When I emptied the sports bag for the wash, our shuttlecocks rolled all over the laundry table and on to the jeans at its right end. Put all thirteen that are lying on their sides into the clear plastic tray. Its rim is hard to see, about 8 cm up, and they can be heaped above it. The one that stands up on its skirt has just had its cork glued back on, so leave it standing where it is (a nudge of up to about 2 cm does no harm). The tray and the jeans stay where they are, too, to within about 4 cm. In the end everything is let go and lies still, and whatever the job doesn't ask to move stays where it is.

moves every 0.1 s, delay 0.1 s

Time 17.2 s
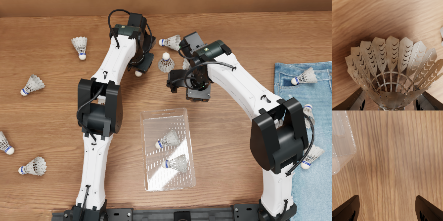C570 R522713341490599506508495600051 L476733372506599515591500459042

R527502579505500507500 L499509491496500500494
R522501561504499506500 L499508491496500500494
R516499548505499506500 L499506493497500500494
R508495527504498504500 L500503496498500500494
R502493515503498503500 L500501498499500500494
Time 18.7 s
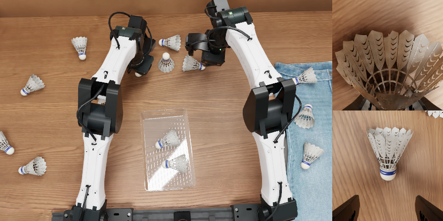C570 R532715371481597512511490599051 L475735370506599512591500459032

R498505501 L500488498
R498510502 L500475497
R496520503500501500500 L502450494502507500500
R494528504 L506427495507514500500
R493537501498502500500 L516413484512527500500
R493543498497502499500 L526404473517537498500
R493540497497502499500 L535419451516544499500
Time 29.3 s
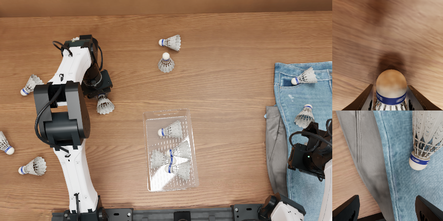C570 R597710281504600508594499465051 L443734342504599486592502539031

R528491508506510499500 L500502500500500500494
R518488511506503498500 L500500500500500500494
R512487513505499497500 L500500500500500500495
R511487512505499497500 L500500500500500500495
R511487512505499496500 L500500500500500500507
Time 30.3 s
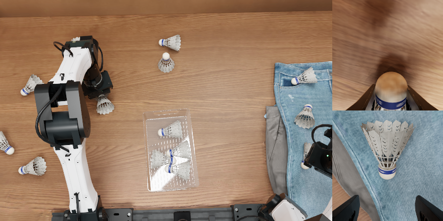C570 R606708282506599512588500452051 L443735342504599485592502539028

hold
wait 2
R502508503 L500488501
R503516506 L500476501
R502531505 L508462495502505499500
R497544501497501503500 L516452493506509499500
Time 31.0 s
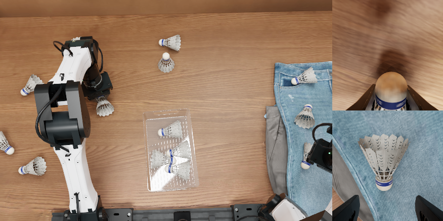C570 R609709285509598515588499453051 L443733340505598480592504539028

R492546496495501505500 L533446476510525497500
R490540494495501505500 L548445460511540495500
R490530494496501504500 L556453449511551494500
R489525493496501504500 L557462447511556493500
R489518492496501504495 L556468444509558493500
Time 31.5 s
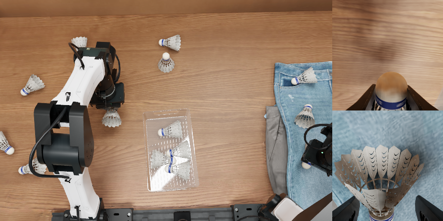C570 R611722288509598515588500452051 L458718324502599485600499502028

R489513492496500503495 L555470444509558493500
R489510492497500503494 L556471444509558494500
R489510492497500503494 L556472443508558494500
R489510492497500503494 L555473442507558495500
R489510492497500503494 L553475441507557496500
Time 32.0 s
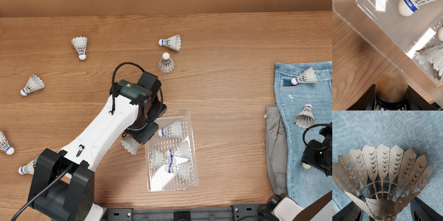C570 R611724287508599514588500452042 L483709299499600492573495432028

R492507494498500502494 L549488442506553497500
R495504497499501501494 L546501446506549498500
R498502499499501500494 L531528460504535499500
R499500500500500500494 L520547475504522499500
R501500500500500500494 L504551486502511502500
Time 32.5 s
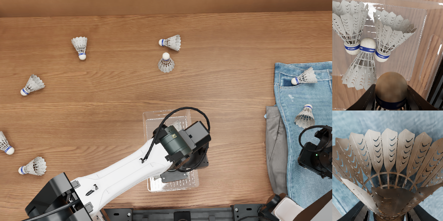C570 R608726286506599512587501451031 L504711278501600498517498401028

R501500500500500500494 L496546493500505503500
R501500500500500500494 L496531497500503502500
R501500500500500500495 L498520498501503501500
R501500500500500500495 L499510499501503500500
R501500500500500500507 L499503499501503500500
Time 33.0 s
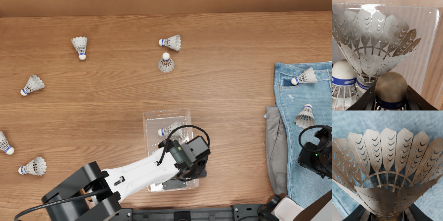C570 R608726286506599512587501451027 L504728275499600498513498401028

L500500500501503500500
L500499500501503500500
hold
hold
hold
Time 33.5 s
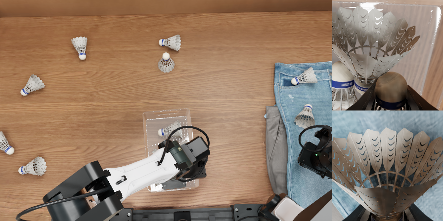C570 R608726286505599512587501451027 L504729275498600498512498401028

R500489500 L500499500501501499519
R499478499 L500499500501501499519
R492465503501497499500 L502489500501500499510
R487456510503495496500 L503478501
R468460517503482495500 L500458502
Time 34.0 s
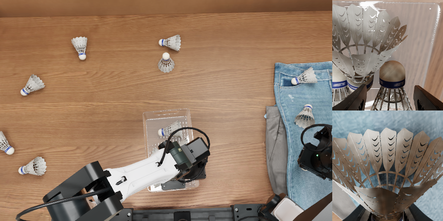C570 R605721284502600508588502453027 L502728274497600498510498401045

R451468519501472495500 L502440507503498495500
R438477518499463495500 L484441511505482493500
R435480518500459495500 L463450512505468492500
R434482518500458496500 L442468511504451494507
R434484519500457497500 L432484506502441495507
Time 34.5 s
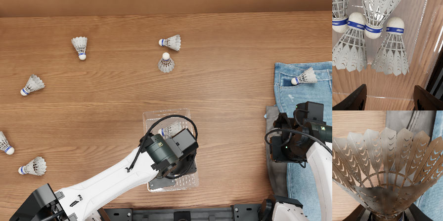C570 R579712290499600507600500504027 L492710275499600500527500404047

R432486519500457498500 L428496503499436496500
R431488518500456498500 L428501502498435496500
R429487518501454499500 L430503501497435495500
R427488518501453500500 L431504499497437494500
R426488518501451501500 L433505499496438494500
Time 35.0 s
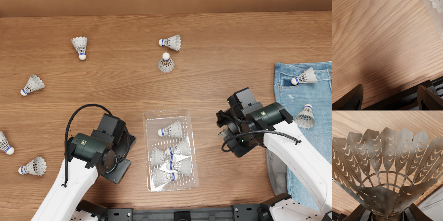C570 R549710296498600502577500564026 L460708278502600502592499460052

R425488518501450502500 L434505499496440494500
R424488517501448504500 L434506499496441493500
R423488516501447505500 L433505501496441493500
R429499513501452505500 L431502507498441494500
R435509511501458504500 L427498512500440496500
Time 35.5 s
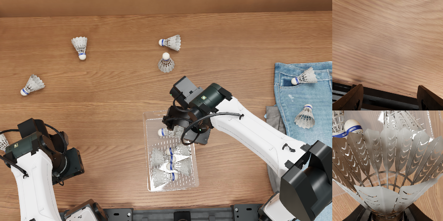C570 R517707304494600500521501598026 L430712275509600497589494544052

R455529506500471503500 L425498511499438497500
R469543505501482503500 L425498510498436497500
R487542501500491501500 L425499510497436497500
R499540494498495498500 L424500510496435497500
R502531492497497498500 L437499508496444498500
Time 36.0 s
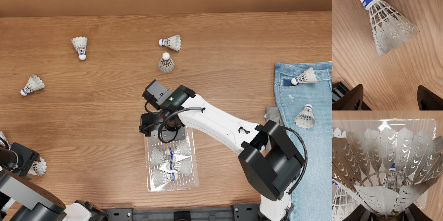C570 R502721308490600500491499600026 L400714277514599499531496595052

R502523493498498499500 L450499506497453498500
R502513494 L473497504499469499500
R501507494 L484497504500481500500
R500505495 L492496503501489500500
R500504495 L492496503502493500500
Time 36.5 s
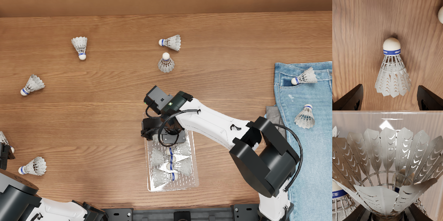C570 R502727307491600500490499600026 L386715279515599501488501599052

R500504495 L493496503502494500500
R500504495 L493496503502495500500
R500504495 L494497502501496500500
R500503497 L497499501
R500501498
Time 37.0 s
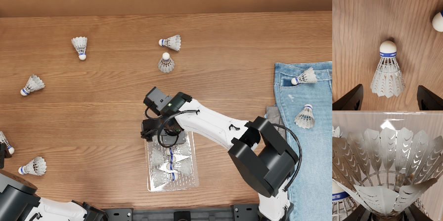C570 R502728306491600499489500599026 L384714280514599503483500599052

hold
hold
hold
R501500500500500500520 L501505500
R501500500500500500520 L502511500
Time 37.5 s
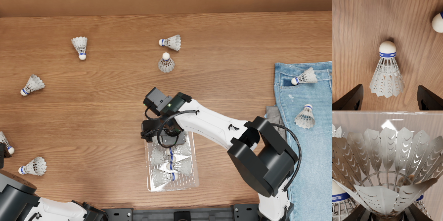C570 R502729306491600498489501599031 L384714280515599503482499598052

R502491501500500500511 L504521501
R503482501 L509530500
R503463506 L515538498498500496500
R500443513503501503500 L517541498498500496500
R497436538509501509520 L516537498498500496500
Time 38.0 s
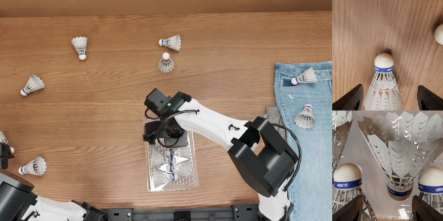C570 R505726303497600493488507599046 L383722280512599504481498598052

R499436560513502515520 L517532498498500496500
R508452577515503516529 L516525499498501497500
R514466581515502516520 L515521500498501498500
R514479582515501516509 L514517499498502498500
R513489583514500516500 L513516498498502497500
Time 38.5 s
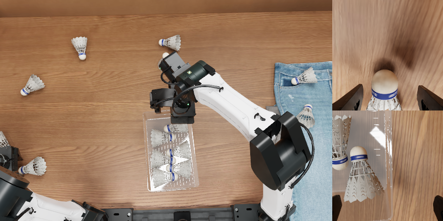C570 R508711327481598508494491599085 L385732280513599504480499598052

R514498581512499515500 L512512498498502497495
R514501579512499515500 L512510498499502498495
R513498580513499516500 L511507498499502498494
R513496580513499516500 L511506498499502498494
R512495577512500516500 L511505499499502498494
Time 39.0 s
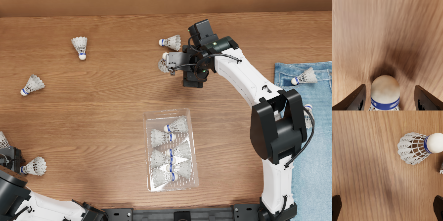C570 R514714361462589525500474596085 L385734280514599504480499598045

R512495574512500516500 L511505499499502498494
R509494558510499513500 L509504499499501499494
R507492545508499511500 L505502500500501500494
R503489526505499507500 L502500500500500500494
R500486516504499505500 L500499501500500501494
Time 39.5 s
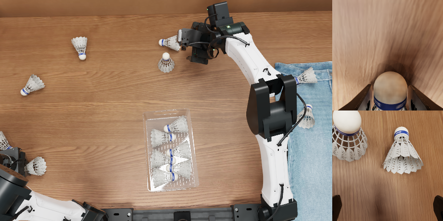C570 R518717384450579534506464593085 L388735280516599503481501598034

R500486510504500503500 L499499500500500501494
R502488508503500502500 L499499500500500501494
R503491507502501502500 L499499500500500501495
R503490508503501502500 L499499500500500501495
R503492507 L499499500500500501507
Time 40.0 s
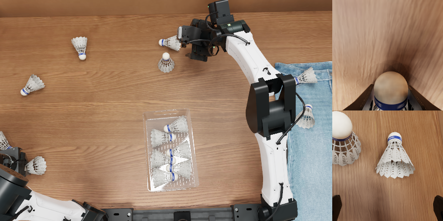C570 R517716386447577535506462592085 L388736280516599503481500598031

R504494506
R503496504
R501497502
hold
hold
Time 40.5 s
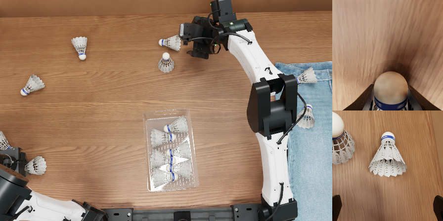C570 R518714388447576537507461592085 L388736280516599503481500598030

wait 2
R495502502 L499486500
R490504504501500499500 L499473499
R482509509502499499500 L510461501501503501500
R478518512503500498500 L516456505502505503500
R474528512503499496500 L539460507503515505500
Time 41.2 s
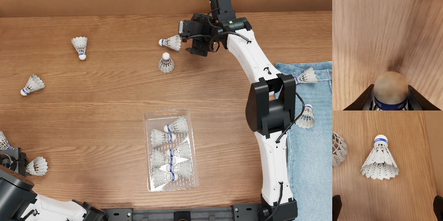C570 R517713391446574539508458590085 L392728279518598502483502598030

R474535512503499495500 L561469504502522504500
R481534512502500496500 L579478500501529501500
R489530511501501496500 L580483498500531501500
R495524509501502497500 L579486498500532501500
R496518507501502497500 L579487498500532501500
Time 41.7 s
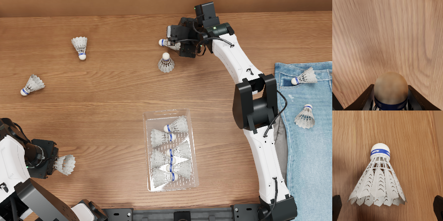C570 R508725396446574541505455589085 L421716282513599500518497598030

R496515505 L579487498499530500500
R495513504 L579487498498528500500
R496512501499500498495 L580487498498526500500
R496510498499500498495 L580487498498524500500
R497508497499500497494 L580484501498523499500
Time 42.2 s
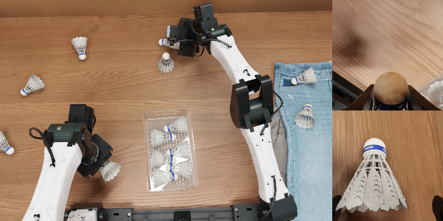C570 R508728399447573542506454588082 L457710281509599494567498574030

R497508496499500497494 L581481506499523498500
R497508496499500498494 L583487506498523498500
R497508496499500497494 L584493505498523498500
R497508496499500498494 L570515504498516498500
R498507497499500498494 L558535505499510498500
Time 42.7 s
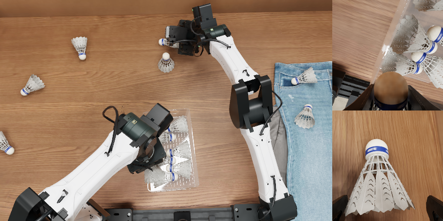C570 R507728398447574542506453588071 L491707281507599490591498541030

R501507498498500499494 L532544502497504500500
R502506498498500499494 L514546499496500502500
R502504499499500499494 L500537496496499503500
R501499502501500500494 L497530494496499504500
R501496502501500500494 L498518495496499503500
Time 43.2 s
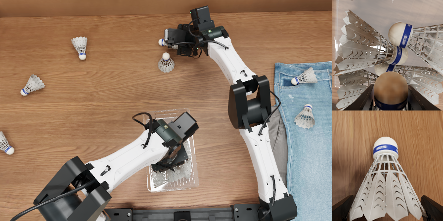C570 R507731397449576541505455589061 L503722283509599491593494535030

R501496502501500500495 L498511497497499503500
R500496502501500500495 L498507498497500502500
R501496502501500500507 L498507498497500502500
R500496502 L498507498497500502500
R500498501 L498507498497500502500
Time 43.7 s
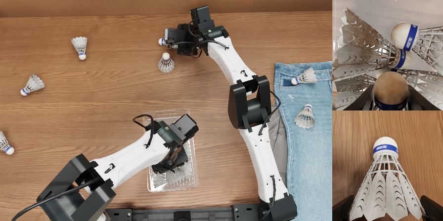C570 R507730397449575541505455589060 L503724283508599490593496536030

L499505499
L499502499
hold
hold
hold
